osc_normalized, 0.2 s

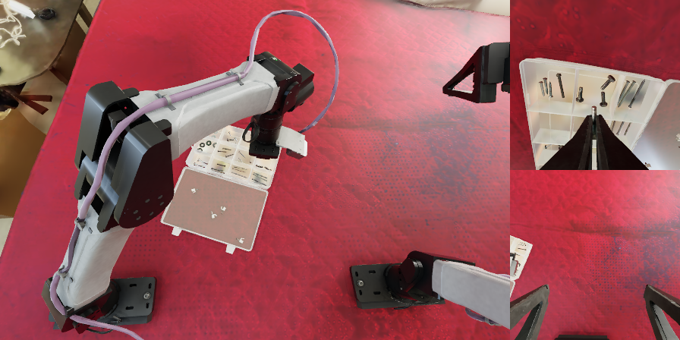R 279 -351 319, 48 0 -88, 2 -100 1, 90. L 311 -35 63, -1 1 -100, -98 18 2, 3. Camera 50 12 562, 40 -4 -92, -5 -100 2

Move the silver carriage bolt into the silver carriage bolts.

[0.000, 0.000, 0.000, 0.000, 0.000, 0.000, -1.00, 0.008, 0.055, 0.065, -0.007, -0.017, -0.024, 1.00]
